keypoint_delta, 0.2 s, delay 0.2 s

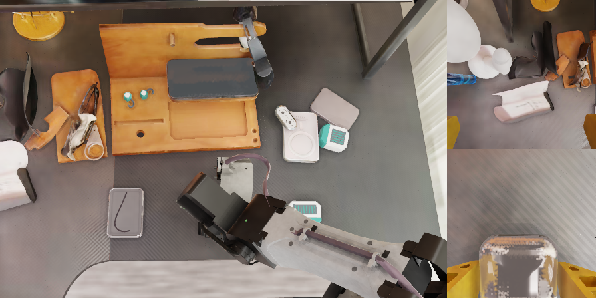R 104 849 187, 1 93 36, 100 -2 2, 54. L -335 556 260, -2 88 47, 100 -1 6, 94. Camera 870, 11 94 34, 99 -11 0

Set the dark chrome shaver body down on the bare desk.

R495486504485500500514499501 L500500500500500500500500500
